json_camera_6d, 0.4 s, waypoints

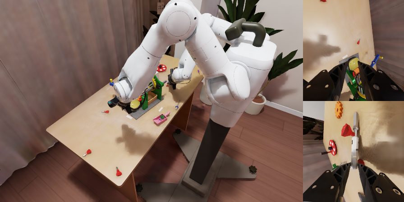R 127 -148 1323, -23 6 97, 13 99 -3, 19. L -157 16 924, -27 27 92, -48 -87 11, 29. Camera 856, 0 -72 -69
{"right": {"position": [0.127, -0.148, 1.323], "rotation": [0.966, -0.119, 0.231, 0.130, 0.991, -0.030], "gripper": 0.019}, "left": {"position": [-0.157, 0.016, 0.924], "rotation": [-0.836, 0.412, -0.364, -0.479, -0.870, 0.115], "gripper": 0.029}}

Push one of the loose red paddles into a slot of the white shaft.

{"right": {"position": [0.130, -0.148, 1.316], "rotation": [0.966, -0.120, 0.231, 0.130, 0.991, -0.029], "gripper": 0.033}, "left": {"position": [-0.157, 0.016, 0.924], "rotation": [-0.835, 0.411, -0.365, -0.479, -0.870, 0.115], "gripper": 0.029}}
